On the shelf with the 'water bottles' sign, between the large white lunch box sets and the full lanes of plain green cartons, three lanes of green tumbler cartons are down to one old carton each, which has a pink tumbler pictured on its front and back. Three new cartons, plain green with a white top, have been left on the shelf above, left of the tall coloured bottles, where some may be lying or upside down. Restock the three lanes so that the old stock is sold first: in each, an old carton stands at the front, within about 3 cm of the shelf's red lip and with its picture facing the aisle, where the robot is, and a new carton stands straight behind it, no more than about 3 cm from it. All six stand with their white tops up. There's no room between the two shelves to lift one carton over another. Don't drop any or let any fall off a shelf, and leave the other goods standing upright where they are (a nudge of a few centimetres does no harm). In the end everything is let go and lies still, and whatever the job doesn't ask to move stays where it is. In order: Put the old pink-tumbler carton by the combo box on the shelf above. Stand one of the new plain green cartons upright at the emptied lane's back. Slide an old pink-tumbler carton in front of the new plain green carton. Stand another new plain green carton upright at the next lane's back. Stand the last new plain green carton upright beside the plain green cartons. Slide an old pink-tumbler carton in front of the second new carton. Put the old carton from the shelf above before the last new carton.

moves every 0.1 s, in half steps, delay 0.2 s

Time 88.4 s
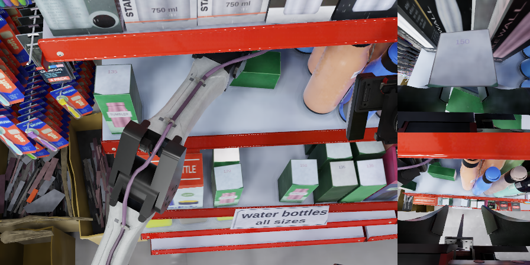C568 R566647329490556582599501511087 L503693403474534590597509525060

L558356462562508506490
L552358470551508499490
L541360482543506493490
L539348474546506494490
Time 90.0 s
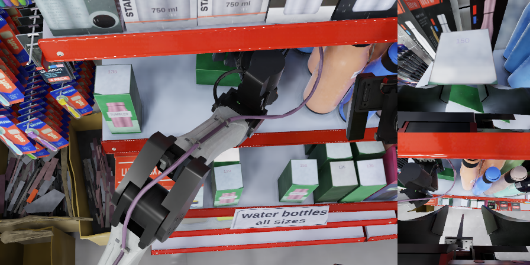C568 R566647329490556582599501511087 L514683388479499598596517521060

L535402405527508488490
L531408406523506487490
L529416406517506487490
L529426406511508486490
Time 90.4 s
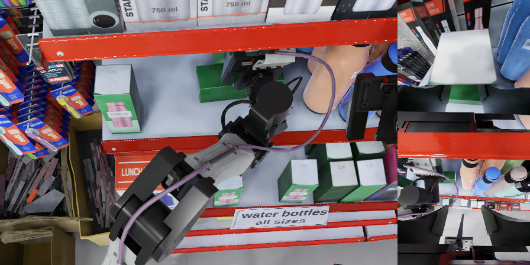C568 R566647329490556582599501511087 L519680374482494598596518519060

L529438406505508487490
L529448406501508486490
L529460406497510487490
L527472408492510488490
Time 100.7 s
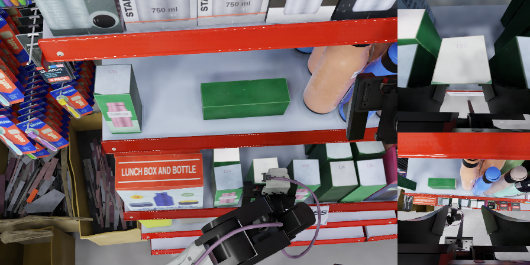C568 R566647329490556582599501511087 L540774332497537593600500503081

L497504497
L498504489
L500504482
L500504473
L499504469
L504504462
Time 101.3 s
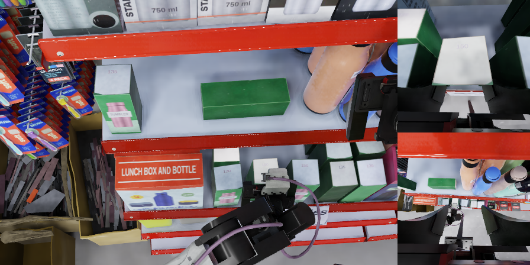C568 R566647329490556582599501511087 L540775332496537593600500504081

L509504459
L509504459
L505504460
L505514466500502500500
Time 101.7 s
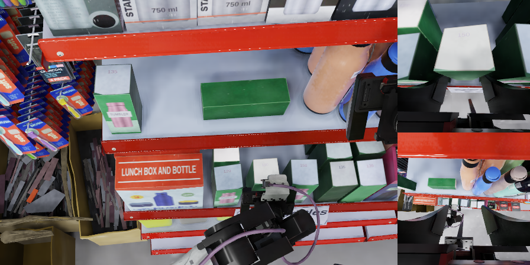C568 R566647329490556582599501511087 L540776327497537593600501503081

L506522473502504500500
L506536473504508501500
L505550470506510501500
L506554471504510501500
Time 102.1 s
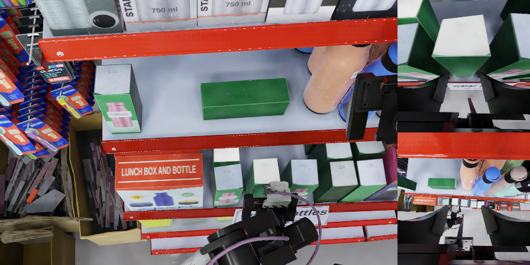C568 R566647329490556582599501511087 L540778324498537593600500502081

L515542479502510498500
L523520489503508497500
L526514495499506496500
L523518497495506497500
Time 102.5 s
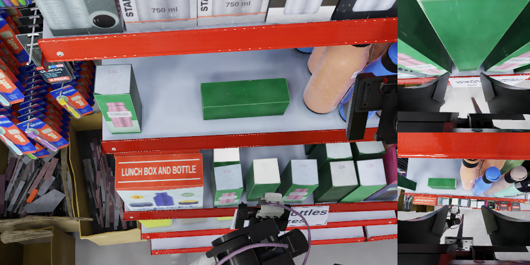C568 R566647329490556582599501511087 L537786320499537593600503499081

L517524496492506498500
L512530492490506500500
L509528496496506501500
L511522498502506500500
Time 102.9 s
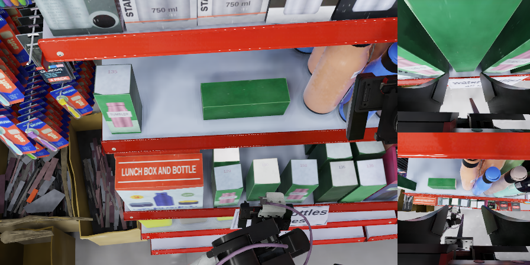C568 R566647329490556582599501511087 L540787321501537593600501499081

L512520501506504499500
L513512505509504498500
L513506507511504498500
L512502509511502498500
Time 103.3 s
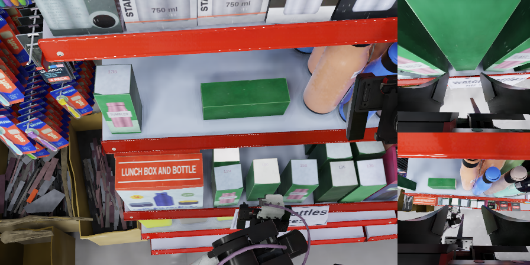C568 R566647329490556582599501511087 L539790321501536593600502498081

L513498507509502498500
L511498505506502499500
L512496503
L510498500
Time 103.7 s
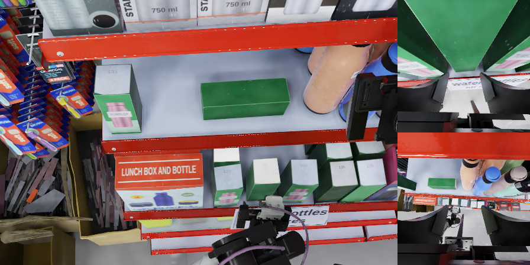C568 R566647329490556582599501511087 L539791322502533594600502497081

L510500500
L510500500
L508502500
hold
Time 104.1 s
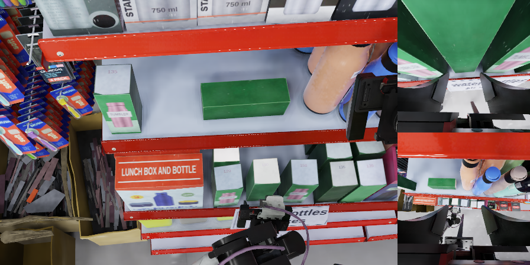C568 R566647329490556582599501511087 L540790322502532595600502497081

hold
hold
hold
hold
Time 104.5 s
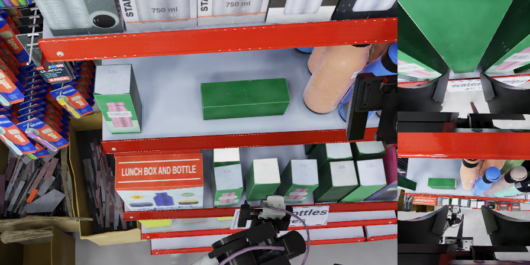C568 R566647329490556582599501511087 L540791322502531595600502497081

L500500498500500498460
L500500498500500498460
L500500498500500500465
L500500498498500500488
L500500498498500500493
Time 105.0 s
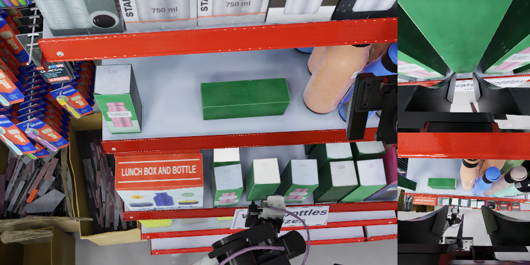C568 R566647329490556582599501511087 L540790322502531595600502497038

hold
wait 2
L491510496489496504500
L479520495478490507500
L492508517483494502500
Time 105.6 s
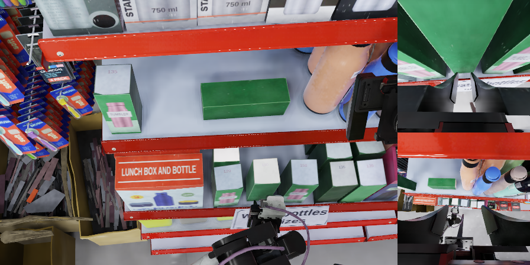C568 R566647329490556582599501511087 L540791322502532595600502497032

L515486544493500496500
L518484557495504497500
L516484569497504497500
L514486569
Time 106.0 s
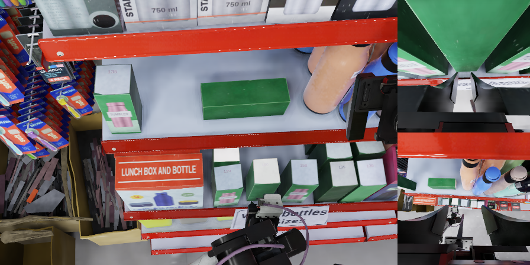C568 R566647329490556582599501511087 L539793324499536593600502501032

L512488564
L509490551
L505496544500506500500
L504500540
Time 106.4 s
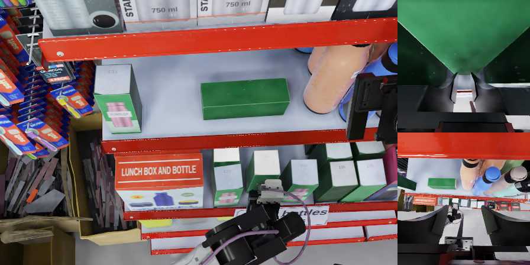C568 R566647329490556582599501511087 L540791332499537593600502501032

L502502537
L501500533
L499500531498502498500
L501500533
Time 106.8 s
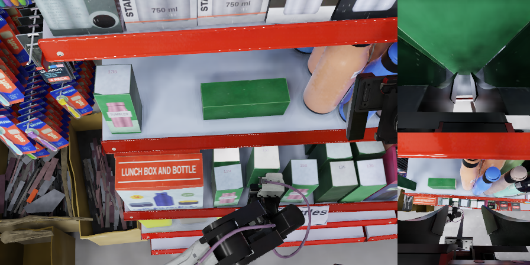C568 R566647329490556582599501511087 L540791335500537593600503499032

L501502533
L499500531
L496500526500500498500
L495502521
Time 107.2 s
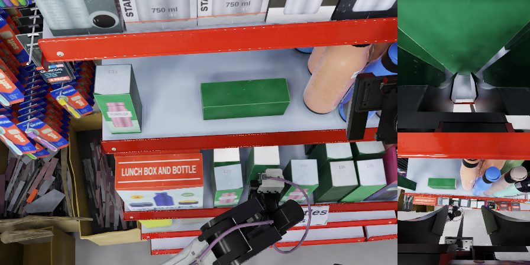C568 R566647329490556582599501511087 L540791338500537593600502499032

L496502520
L496502520
L496502520
L496502520
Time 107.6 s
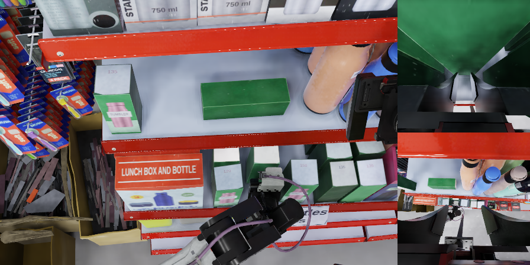C568 R566647329490556582599501511087 L540791338500537593600502500032

L497502516
L498500510
L501498504
L504498501
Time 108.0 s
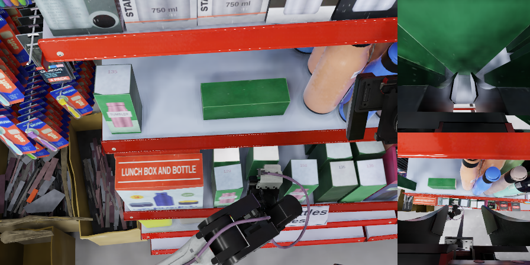C568 R566647329490556582599501511087 L539791341499537593600502500032

L504498499
L504498499
L504498499
L504498499
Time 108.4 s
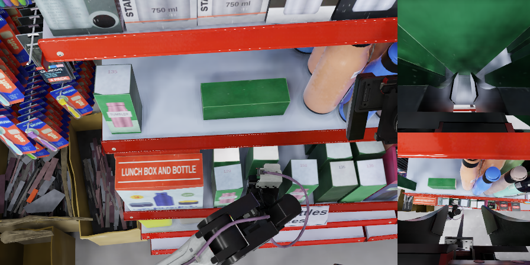C568 R566647329490556582599501511087 L539791341500537593600502500032

L504498499
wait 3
R489510502503490497500 L505496489
R478522505508482493500 L508494475
R463536510513468488500 L508492465
R448540513520456484500 L506488456
R440538520525446481500 L506482444
R438538523529444480500 L511470443
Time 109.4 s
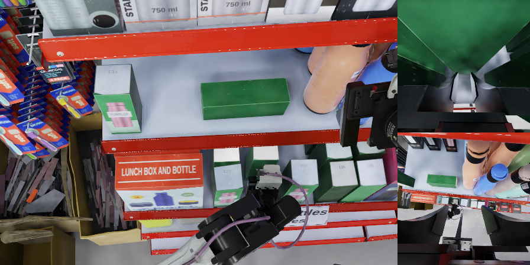C568 R563655329484556581598498521087 L539792338501538593600502499032

R437540527529442480500 L514452448504494499500
R434540530529442480500 L518432457507492497500
R435538537527444481500 L520418457507492497500
R434538541525444481500 L515416452504492499500
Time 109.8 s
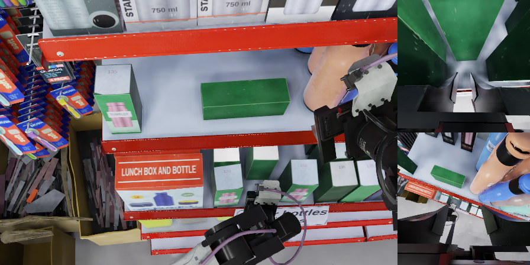C568 R554665331468553578589488545087 L539793328502539592600503497032

R436542547520446482500 L508428453500492502500
R436546547518448483500 L506440456495492505500
R436546547518448483500 L507450467488492508500
R436546547518448485500 L506456473481492510500
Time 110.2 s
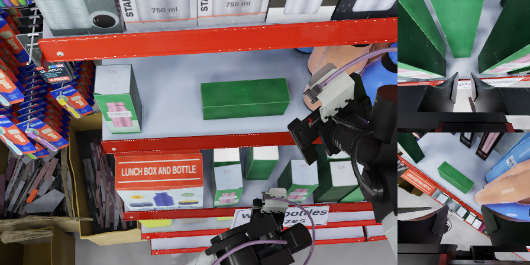C568 R545674337454552572574478564087 L543785322503539592600499497032

R436546549516448485500 L514458474475492511500
R434548547514450485500 L529458472472494508500
R432544548511448486500 L543456473468496507500
R433530553513448487500 L550456470466496507500
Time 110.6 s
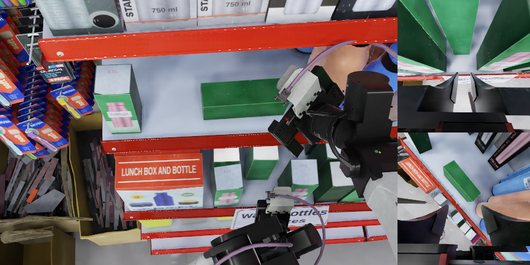C568 R537685343443556560555472579087 L545782320498548588600501501032

R433516561511448488500 L552456470468496507500
R432514559509448488500 L549458472470496508500
R449508536506460491500 L527464471477498511500
R455518519495464493500 L518472475485498511500
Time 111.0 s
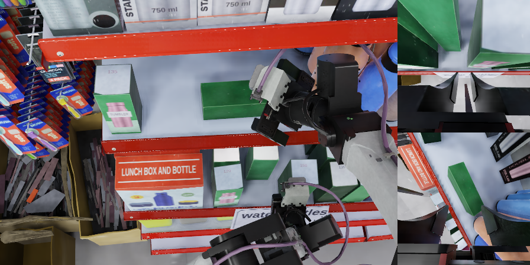C568 R528691353435559548534466588087 L556778319499559581600498503032

R459524511487466493500 L510484475489500514500
R460522514485470493500 L511484480494500511500
R464528504483472494500 L508492483498500510500
R471530494480474496500 L492508482501500515500
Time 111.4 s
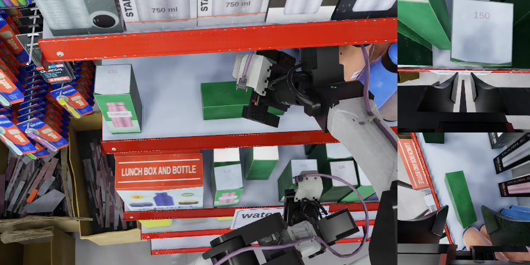C568 R522692360432563538519465592087 L563773320500562579600495504032

R475526494480478500500 L485514482500500516500
R477526491478480499500 L481516485504500517500
R479526485477482501500 L476512489507500516500
R479522485479484502500 L477508491509498516500
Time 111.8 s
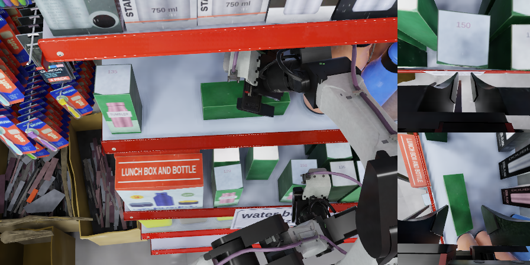C568 R520695363431566530511469594087 L566773320501562579600494504032

R482524482479486504500 L479506493511498517500
R482522482479488504500 L481508494513500515500
R483522482479488504500 L481506492511500515500
R483520482479490504500 L483502492509500514500
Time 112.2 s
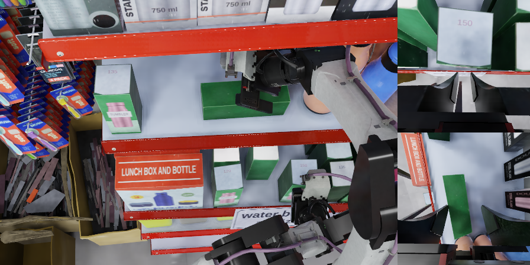C568 R519697364431568524507474596087 L565774320499560580600496504032

R486518480483490504500 L482502490507500514500
R486516479485492505500 L482502490505500513500
R489514477487492505500 L482502490505500513500
R488514479487494505500 L484504490503500513500
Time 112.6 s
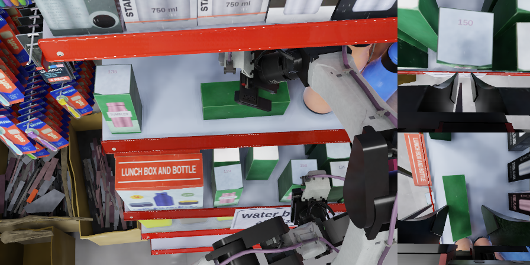C568 R518698365431569520506477597087 L565774321499558582600496505032

R488514481487494505500 L483506492501500513500
R490514481487494505500 L485506495500500510500
R491510484489494504500 L490502500
R494508489493496503500 L496498499
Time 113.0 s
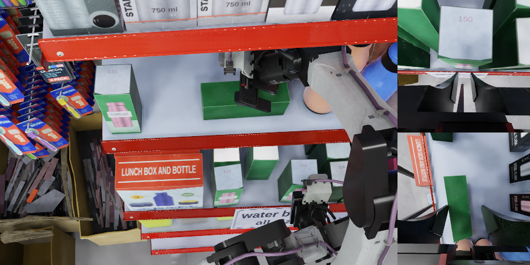C568 R517698364429568518505479598087 L563774319497556583600500504032

R495500493
R497496497 L502496500
L504496501
L504496501
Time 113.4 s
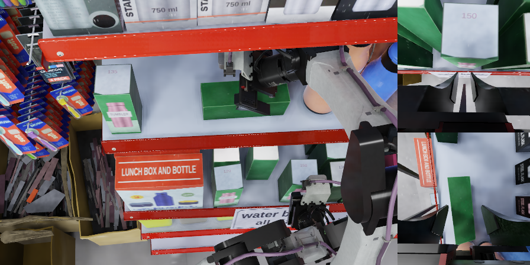C568 R517700362428568514503483598087 L562775319495556583600502504032

L504496501
hold
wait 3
R496512489490496500500 L502500498498500500540
R493526476479492502500 L503502497498500502540
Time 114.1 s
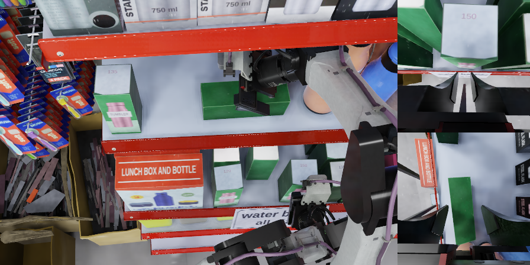C568 R516700362428568514503483598087 L562774319495556583600502504032

R490538479477490501500 L506500499498500500540
R490550481478492499500 L510500502500500498517
R491548486482494498500 L504504499498500498510
R492540490486496499500 L500508498
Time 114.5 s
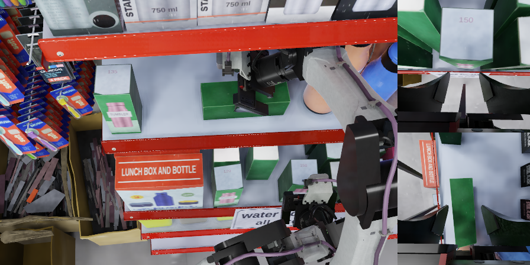C568 R515703361428569507500490599087 L564773320496556583600501504086

R496532499490498500500 L498506510506500499500
R499528504492500498500 L501502525515500499500
R502522502 L501504533523498499500
R502516498 L500506537527498498500
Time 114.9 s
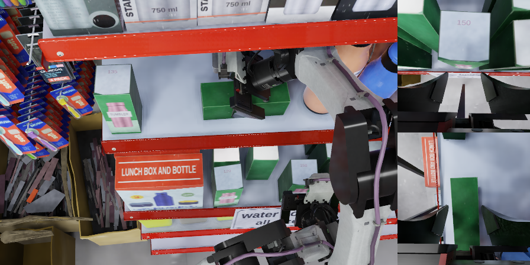C568 R514707361428569503498494600087 L564772320496555584600501504086

R503512497 L498508538527498498500
R503512497 L498506538527498498500
R503512497 L501500533521496496500
R503510497 L500504527513498497500
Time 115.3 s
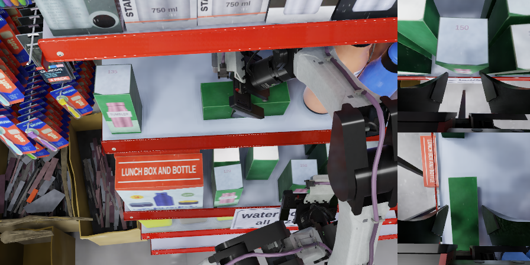C568 R514708362428569503498494600087 L564774324497545589600502503086

R503508497 L501508523505500497500
R503504497 L499512524499500496500
R502502498 L497514524
L493516523
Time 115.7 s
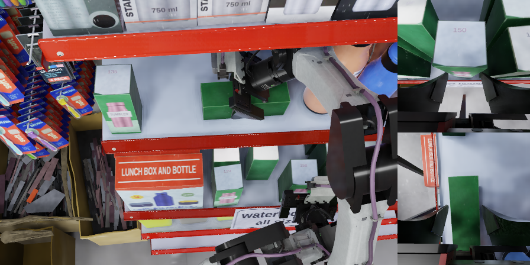C568 R514709361428570501498496600087 L565774325497542591600503502086

L491518521498498498500
L494518517
L497516514
L495514511
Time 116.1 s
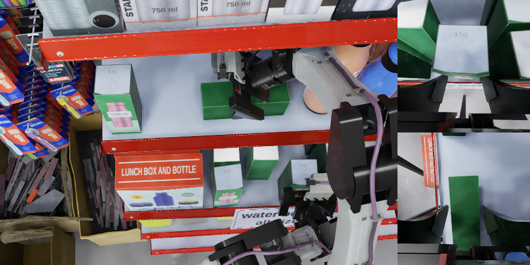C568 R514709361428570501498496600087 L565774327496542591600503503086

L495514511
L495514511
L495514513
L495512511
L498508508
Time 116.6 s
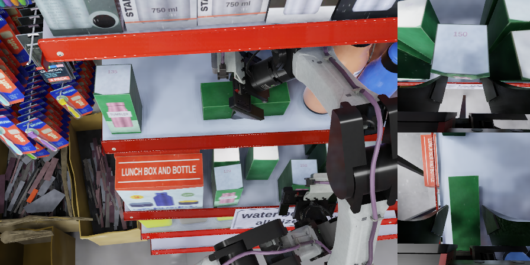C568 R514709361428570501498496600087 L564775328496542591600503503086

L503502503
L506498499
L505500497
hold
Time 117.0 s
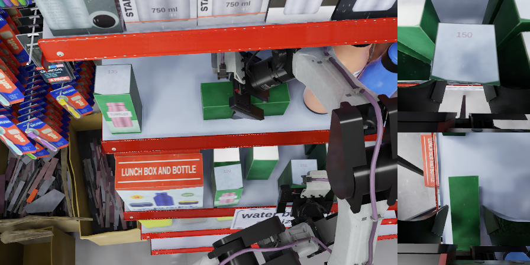C568 R514709361428570501498496600087 L564776329496543590600502504086

hold
hold
L500500498500500502460
L500500498500500502460
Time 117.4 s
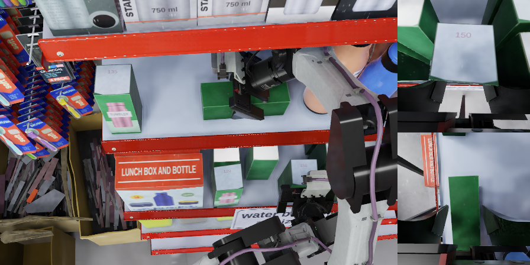C568 R514709361428570501498496600087 L564776329496543590600501504086

L500500498500500502460
L500500498500500500460
L498500498500500500461
L498500500500500500461
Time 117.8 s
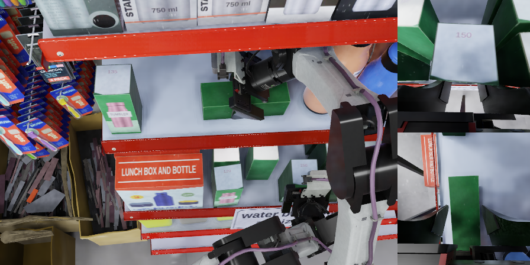C568 R514709361428570501498496600087 L564776329496543590600501504061

L496490499
L496480499501500496490
L488474499503500495490
L482468500504500491490
L471468500504500493490
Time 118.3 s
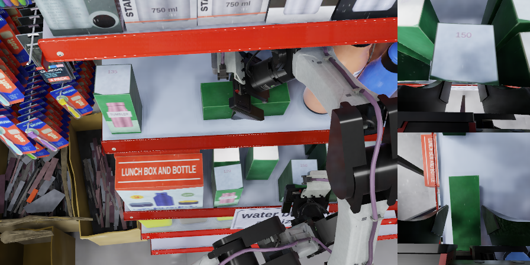C568 R514710361428570501498496600087 L563776329497542591600500504061

L462466504
L456466507
L450466512
L448466515
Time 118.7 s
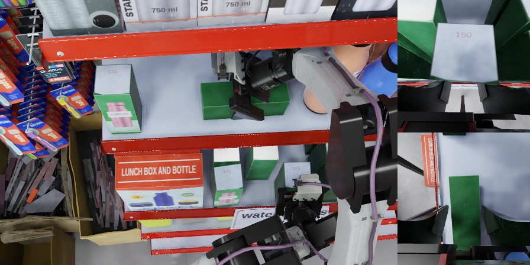C568 R514710361428570501498496600087 L558776327499542591600497503061

L448466515
L449468515
L453468516504498501490
L466468515
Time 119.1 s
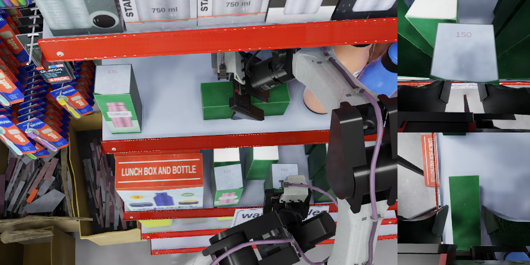C568 R514710361428570501498496600087 L550776326499542591600497502061

L470472514502498502490
L470476514501496504490
L468480513501496506490
L469482512500496508490
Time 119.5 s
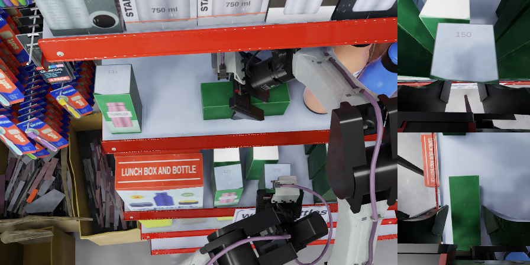C568 R514710361428570501498496600087 L547776326500542591600496502061

L465486511500496510490
L461490510499496512490
L457492509497496512490
L457494509497496514490
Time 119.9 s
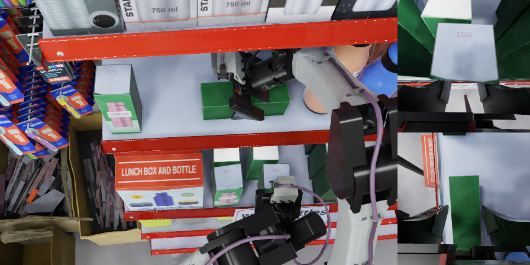C568 R514710361428570501498496600087 L547776326501542591600496501061

L457492509497496514490
L459492509497496514490
L459492509497496514490
L461492510497496514490
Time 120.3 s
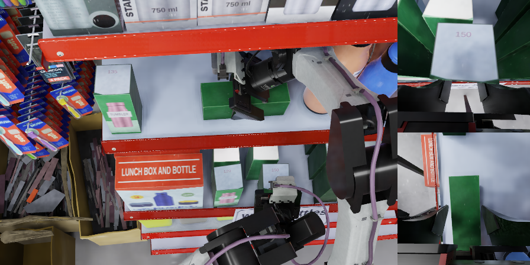C568 R514710361428570501498496600087 L547776326501542591600495501061

L461492510497494514490
L469492510499496512490
L484490507501496506490
L498488502
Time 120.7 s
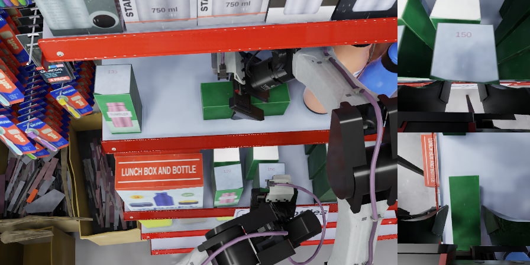C568 R514710361428570501498496600087 L542777327498543590600500503061

L506488501
L508488500
L508488502
L508490502
